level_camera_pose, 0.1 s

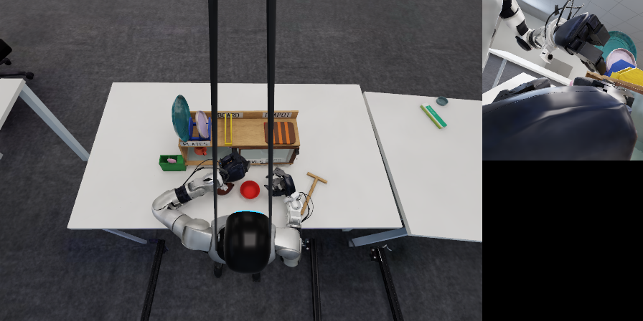R 118 911 384, -97 -26 0, 11 -41 90, 27, tips -20 62 119, -20 104 119, -53 46 56. L -11 863 462, -4 38 92, 100 5 2, 39, tips 9 60 125, 14 114 123, 51 52 62. Camera 1049, 2 89 46, 100 -2 0
R530728346403474500511459590027t500500500i500500500m500500500 L497716366496538592600505502039t500500500i500500500m500500500

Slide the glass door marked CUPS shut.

R530728346403474500511459590034t500501500i500499500 L497718371496536593600506502046t500501500
